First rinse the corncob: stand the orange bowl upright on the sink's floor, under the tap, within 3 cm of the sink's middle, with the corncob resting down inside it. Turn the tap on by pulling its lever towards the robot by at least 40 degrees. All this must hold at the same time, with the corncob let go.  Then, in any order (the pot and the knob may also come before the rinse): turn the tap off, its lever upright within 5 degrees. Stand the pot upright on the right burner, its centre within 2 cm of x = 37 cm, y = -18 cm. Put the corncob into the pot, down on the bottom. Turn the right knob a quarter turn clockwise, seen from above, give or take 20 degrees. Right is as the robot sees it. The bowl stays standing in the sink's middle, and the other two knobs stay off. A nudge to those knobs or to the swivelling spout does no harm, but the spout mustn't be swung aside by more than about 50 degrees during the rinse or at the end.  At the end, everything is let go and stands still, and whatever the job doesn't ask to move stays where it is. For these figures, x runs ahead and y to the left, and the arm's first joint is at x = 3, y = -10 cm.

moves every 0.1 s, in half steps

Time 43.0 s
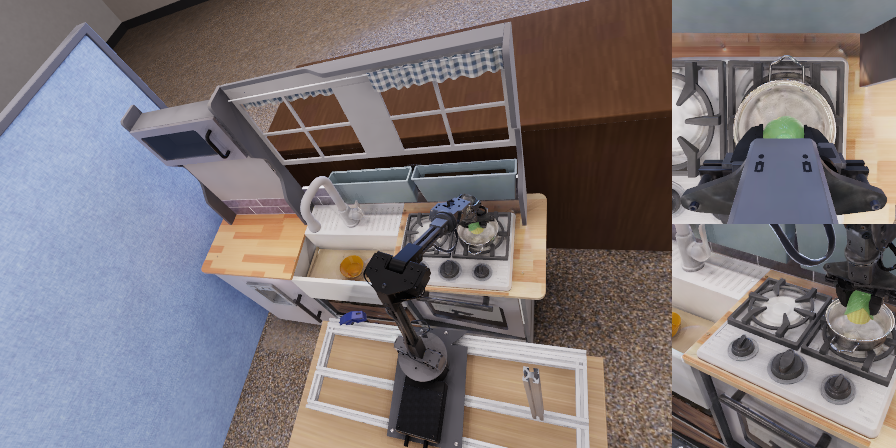C549 R494723397510594533404501527033

R499536496
R499530496
R501518497500500500517
R501510497500500500517
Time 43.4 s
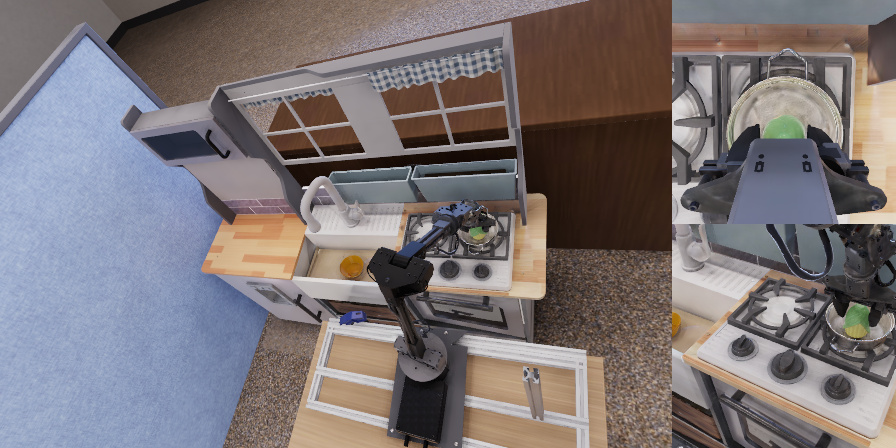C549 R494727396510594533404501527039

R501504497500500500510
R499504498
R499504498
R501504497
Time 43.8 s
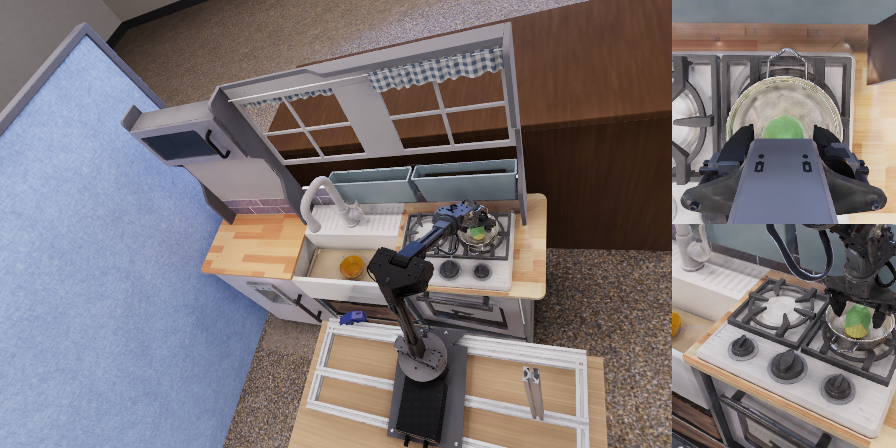C549 R495727396510594533404501526049

hold
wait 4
R498484494
R496468491
R495460475496500501500
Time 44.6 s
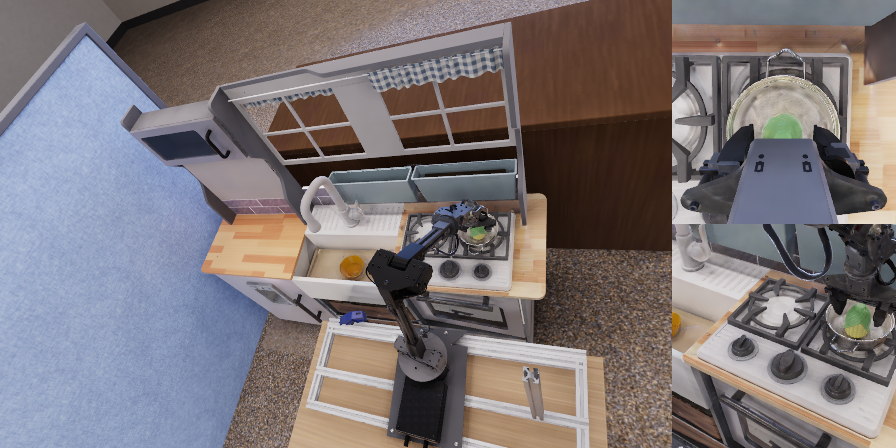C549 R494725395510594533404501527049

R494450463494500502500
R492468445486502505490
R493486432481502504490
R489506423479500505484
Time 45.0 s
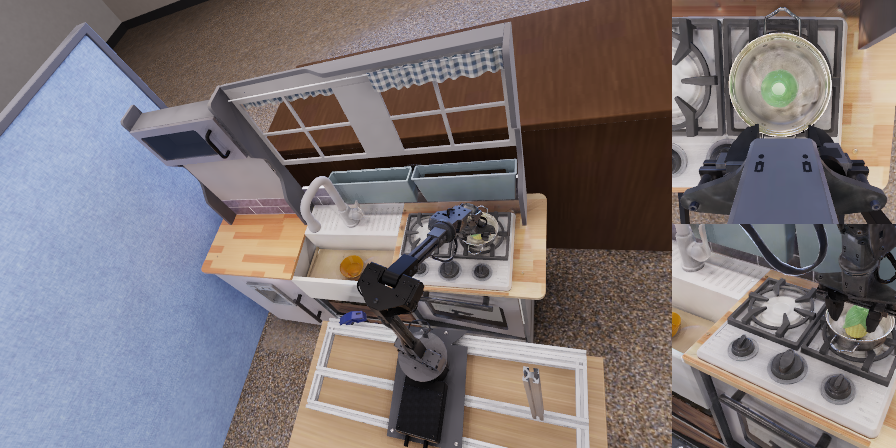C549 R493721385507597525404500527037

R486516420482500505488
R488532436485502503488
R489540452489500502493
R495548475492500503500
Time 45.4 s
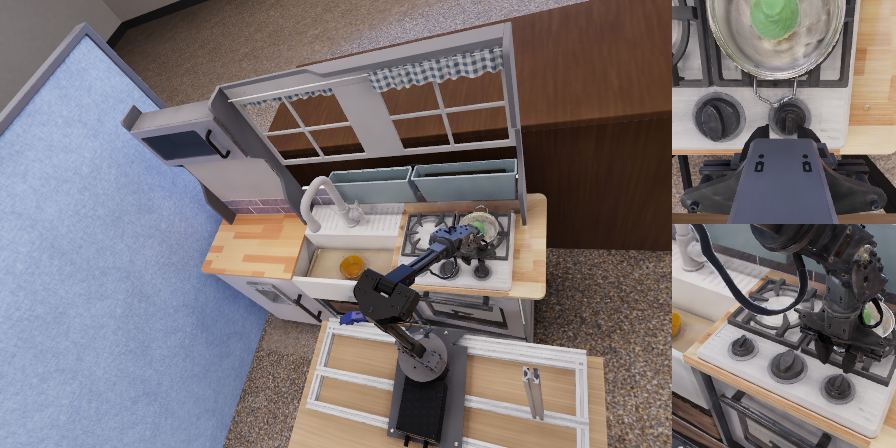C549 R490728373504599515404499528023

R502552492
R502546499
R500536500
R501526502
